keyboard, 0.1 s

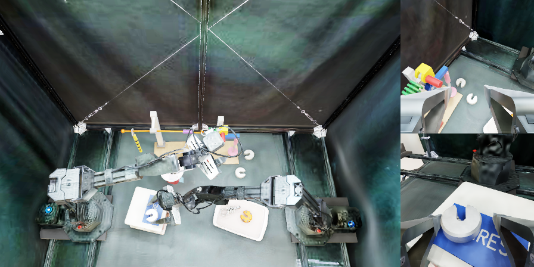R -171 1121 210, -89 37 -25, -27 1 96, 65. L 86 872 365, 71 57 42, 51 1 -86, 41. Camera 1242, 2 89 45, 100 -2 0

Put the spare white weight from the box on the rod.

R> x1
